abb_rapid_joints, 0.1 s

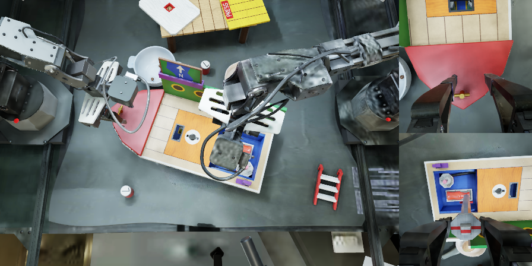R joints 14 13 -13 0 89 -55, -110 -61 217, -1 -1 -100, 34 94 -1, 38. L joints -6 -25 51 -8 39 15, -45 194 125, -14 -42 -90, -96 29 2, 35. Camera -313 20 825, 30 -1 -95, 0 -100 1
T_ROB_R: MoveAbsJ [14.0,12.9,-13.0,0.4,89.1,-54.8], vmax, fine, tool0;
T_ROB_R: g_MoveTo 37.9;
T_ROB_L: MoveAbsJ [-5.6,-25.1,51.0,-7.8,38.8,15.0], vmax, fine, tool0;
T_ROB_L: g_MoveTo 35.4;

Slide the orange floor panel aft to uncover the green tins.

T_ROB_R: MoveAbsJ [17.2,6.2,-4.0,0.3,86.5,-52.6], vmax, fine, tool0;
T_ROB_R: g_MoveTo 26.7;
T_ROB_L: MoveAbsJ [-6.3,-18.7,44.2,-7.8,43.5,14.1], vmax, fine, tool0;
T_ROB_L: g_MoveTo 35.1;
